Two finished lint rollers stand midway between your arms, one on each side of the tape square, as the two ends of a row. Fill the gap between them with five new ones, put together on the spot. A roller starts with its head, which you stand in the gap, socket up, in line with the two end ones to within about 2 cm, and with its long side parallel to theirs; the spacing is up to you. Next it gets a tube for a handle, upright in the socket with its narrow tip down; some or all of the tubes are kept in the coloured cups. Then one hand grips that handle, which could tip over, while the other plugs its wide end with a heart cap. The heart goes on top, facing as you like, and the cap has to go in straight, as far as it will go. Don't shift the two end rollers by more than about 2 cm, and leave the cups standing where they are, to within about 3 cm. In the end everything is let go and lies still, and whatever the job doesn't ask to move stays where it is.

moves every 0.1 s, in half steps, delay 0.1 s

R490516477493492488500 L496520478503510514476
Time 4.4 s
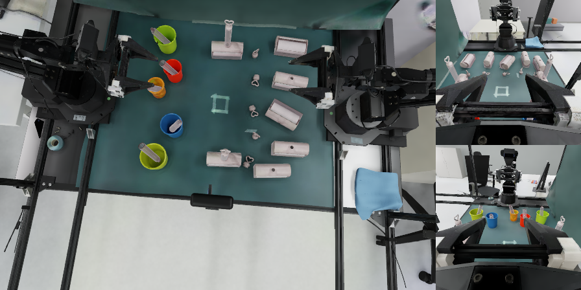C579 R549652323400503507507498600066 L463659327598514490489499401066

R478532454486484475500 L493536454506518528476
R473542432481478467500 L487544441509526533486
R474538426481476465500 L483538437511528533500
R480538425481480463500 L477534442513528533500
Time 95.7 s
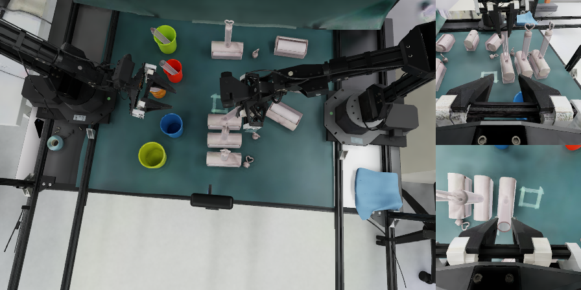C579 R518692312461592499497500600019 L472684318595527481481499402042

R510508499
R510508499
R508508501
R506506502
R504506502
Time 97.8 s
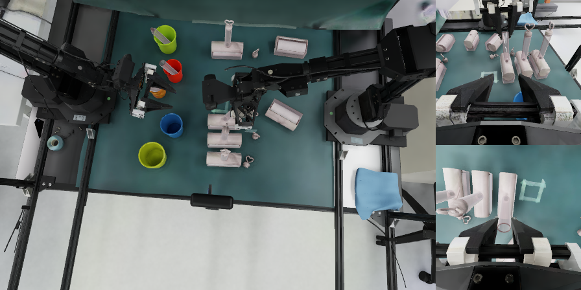C579 R516691312482598500497500600019 L472684318595527481481499402042

R482502499501498482490
R482502501503498482490
R480504502501500482490
R480504502501500482490
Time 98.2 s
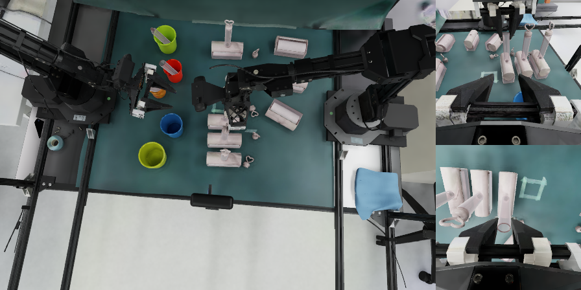C579 R513691312494600501497499600019 L472684318595527481481499402042

R486506501501500488490
R488504501
R492504503
R492504503
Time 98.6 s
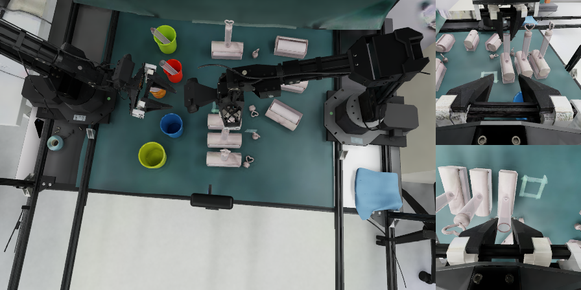C579 R512691312500600501498499600019 L472684318595527481481499402042

R492504503
R494504502
R494504502
R494504502
R494504502
R492504503
R494504502
R494504502
R492504503
R494504502
R494504502
R494504502
R494504502
R494504502
R494504502500500500519
R494504502500500502519
R494504502500500502515
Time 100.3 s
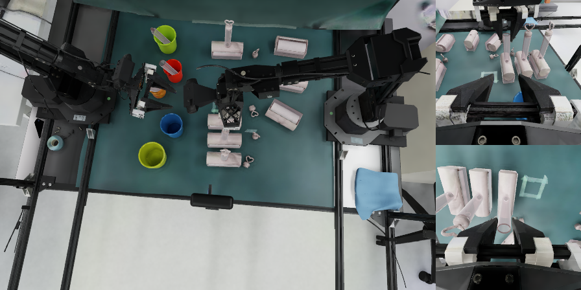C579 R513694312502600501497499600036 L472684318595527481481499402042

R492486503
R494486502
R494486502
R494486502
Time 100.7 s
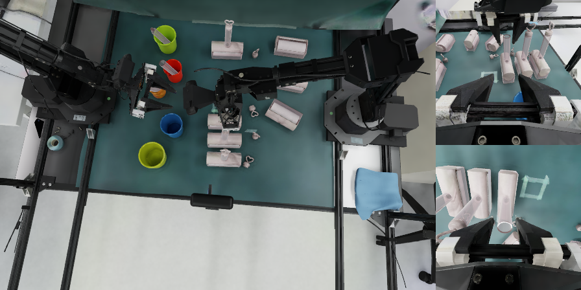C579 R512694312501600501497499600037 L472684318595527481481499402042

R498456496 L526504496
R497428490498498504500 L552512492500500496500
R497410484496498506500 L569514489498500494500
R497434486496498506500 L550508494498498494500
R497442466493496509500 L550510496498498494500
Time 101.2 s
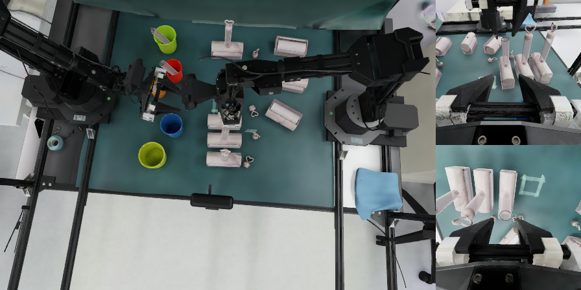C579 R512683311499600500498500600037 L480686315595525480479500402042

R498442448487494511500 L560512495498498494500
R499430434483494515500 L570514493498498494500
R498444446487494511500 L550508498498498494500
R502446446487494511500 L552510498498498494500
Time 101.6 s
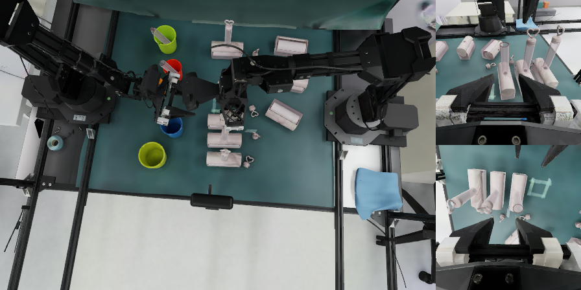C579 R511674303493599493494507600037 L490689313595522480479501402042

R506442443485494511500 L560510497496496494500
R507432433483494515500 L568512495496496494500
R506446443487496511500 L550508500
R510450445487496509500 L556506498
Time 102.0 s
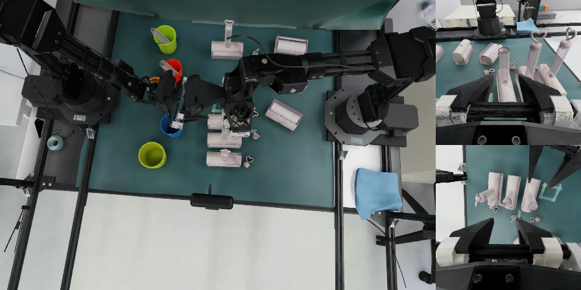C579 R512665295487598485491514599037 L500692311596520480480500402042

R514448445487498509500 L568506495
R514446443487498511500 L574508492
R519474456498510506500 L548504498
R520504470508522503500 L521498506
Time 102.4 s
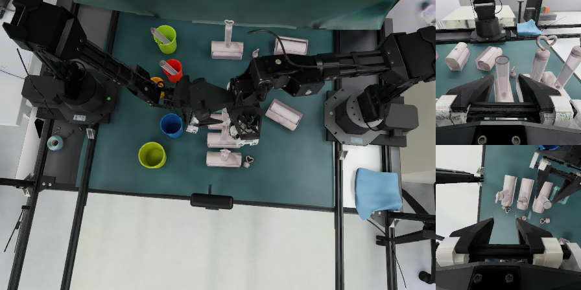C579 R514658288482596480492519598037 L511695309596519480480500402042

R523534484518530501500 L507492508
R526548494522534500500 L503492508
R526552500524536502500 L503492508
R524550504527536506500 L503492508
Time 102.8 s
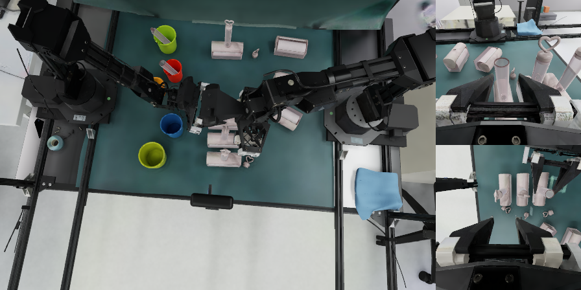C579 R518664287479598495514508599037 L511695309596519480480500402042

R526546504527534510500 L503492508
R524544504527532516500 L502490506
R524542504526530522500 L500492502
R524538502524526526500 L500492502
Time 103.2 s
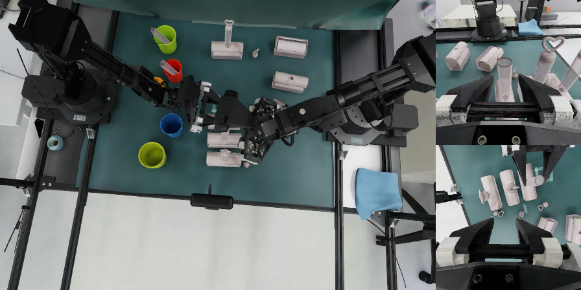C579 R522671288472595516536495593037 L511695310596520481481500402042

R524536500520522531500 L500492502
R522534496519520535500 L500492500
R522530494515516539500 L500496500
R521528488513510541500
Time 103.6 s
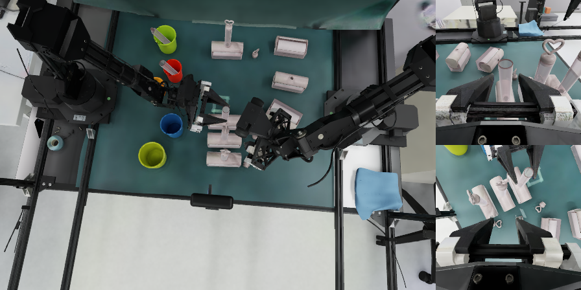C579 R527676289456585530552496585037 L511694310596519481481499402042

R522526478507502544500
R524526472503496544500
R529528466497490542500
R533526461493486541500
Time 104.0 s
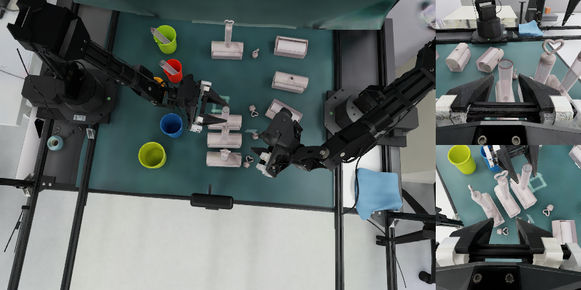C579 R531680284435570531553512584037 L511694310596519481481499402042

R535538463495484535500
R536552467498484528500
R527568492509494515500
R521582512520504504500
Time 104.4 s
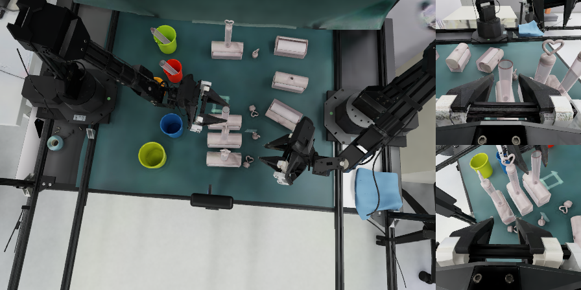C579 R536686279422558523545527585037 L511694310596519481481499402042

R516590529526512498500
R514568523522508496500
R514564527524508500500
R519572535526510502500
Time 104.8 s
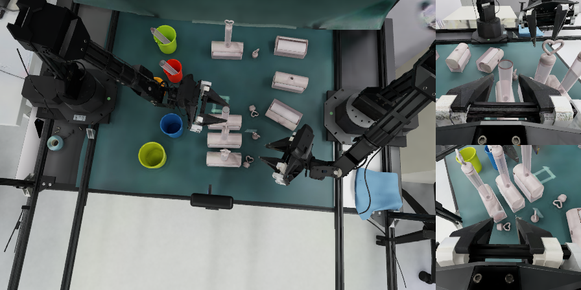C579 R538697283424555534551520584037 L511694310596519481481499402042

R521578543530510504500
R519564533526506502500
R518552531524504504500
R518546531522502504500
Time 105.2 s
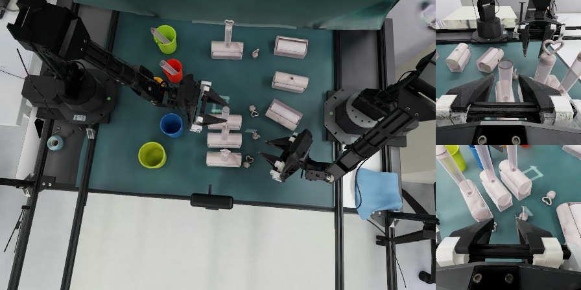C579 R540706288425549545556512582037 L511694310596519481481499402042

R518540529520502504500
R516534525518500503500
R516530521516500503500
R513526519516500503500
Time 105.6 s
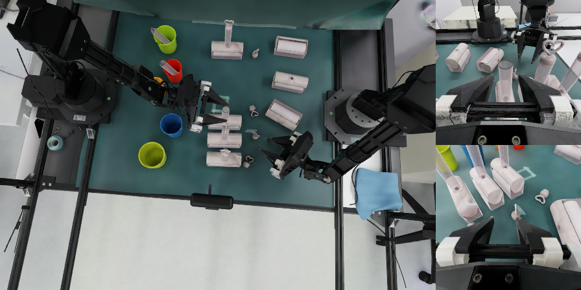C579 R542711292424543549558508581037 L511694310596519481481499402042

R513522519514500501500
R513520519514500501500
R513520519514500501500
R513522517514498501500
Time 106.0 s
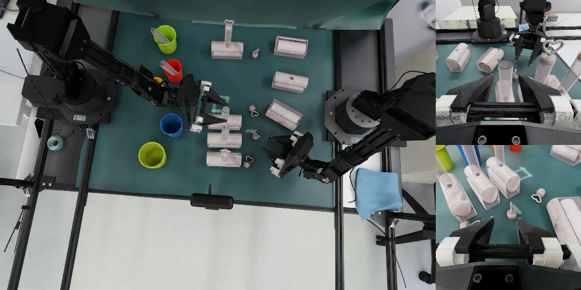C579 R543714293425540552559506581037 L511694310596519481481499402042

R511516513512498501500
R509512511510498499500
R509508509508498499500
R509508509508498499500
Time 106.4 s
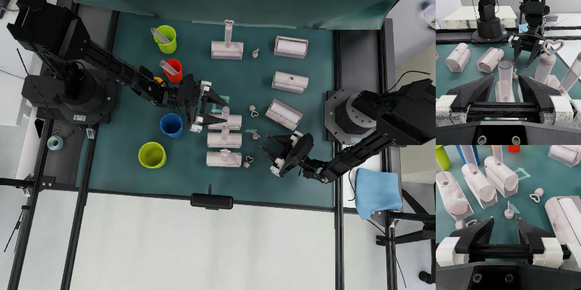C579 R543715294424538552558505581037 L511694310596519481481499402042

R509508509508498499500
R509508509508498499500
R506506506
R504502504
hold
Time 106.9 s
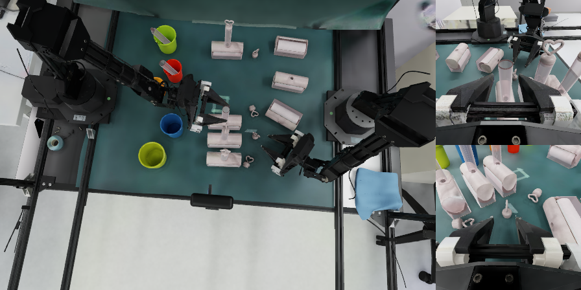C579 R544715295424537553558502582037 L511694310596519481481499402042

hold
hold
hold
R489510509500500498506 L500500502500500498460
R477518516500500500506 L500498502500500498460
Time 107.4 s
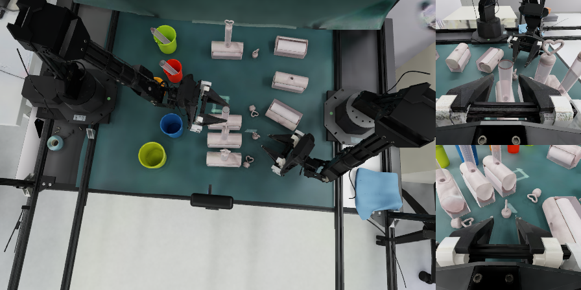C579 R544716295423537552557502582039 L511694310596518481481499402028

R473518520 L498502498500502500473
R473516520 L500502500500500500483
R477512514 L498504502500500502484
R479508512 L500502500500500502484
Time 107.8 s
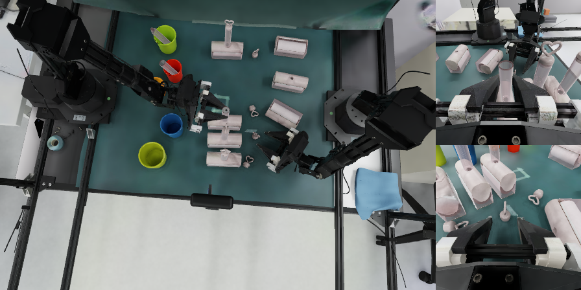C579 R541719298423537553557501582042 L511693310596518481481500402018

R479506508 L500504500
R479506508
R482504505
R485504507
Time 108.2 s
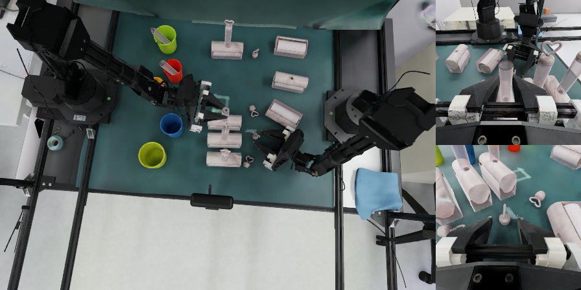C579 R538720300423537553557500582042 L511693310596518481481500402018

R487504509
R488502507
R490500505 L500504502
R494500502
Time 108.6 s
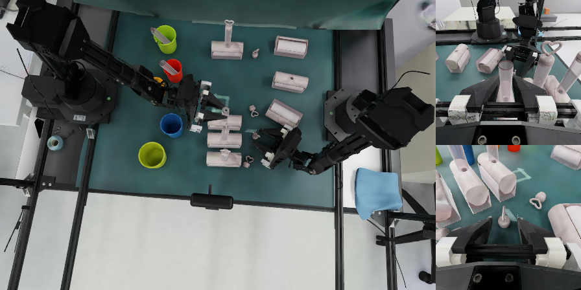C579 R537721301423537553557501582042 L511693310596518481481500402018

R494500500
R496500500
R496500500
R496498500
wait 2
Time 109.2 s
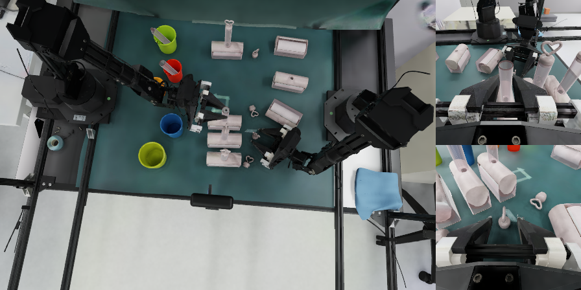C579 R537721301424537553557501582042 L511693310596518481481500402018

hold
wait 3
R498498498500500500460
R498500498500500500460
R500500500500500500471
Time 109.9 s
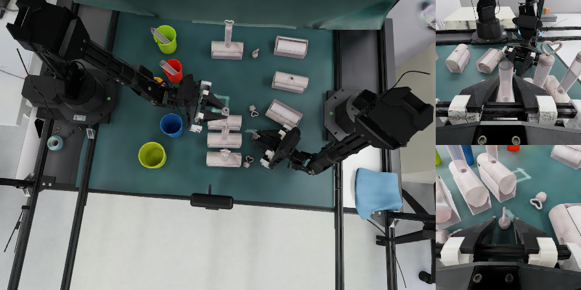C579 R536721301424537553558502582020 L511693310596518481481500402018

R500500500500500498480
R500500500500500498480
R500500502500500500480
R500456504502502496490
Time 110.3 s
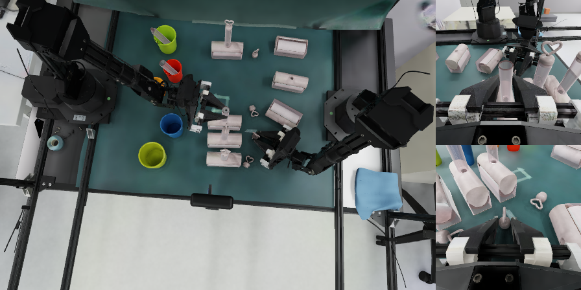C579 R536721301424537553558502582020 L511693310596518481481500402018

R501414508502504494490
R504404526503510484490
R511422541506516473490
R516446547505518463490
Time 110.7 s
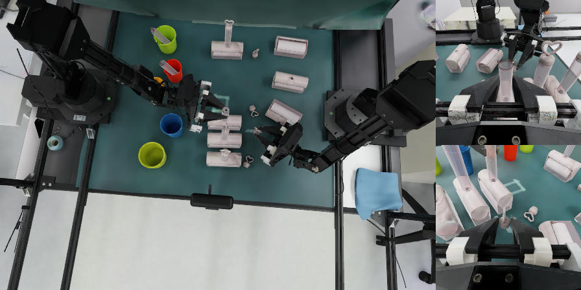C579 R537707305431542558561491579020 L511694310596518481481500402018

R513456539499516460490
R510472531493510458490
R510486525489508459490
R505494516483502461490
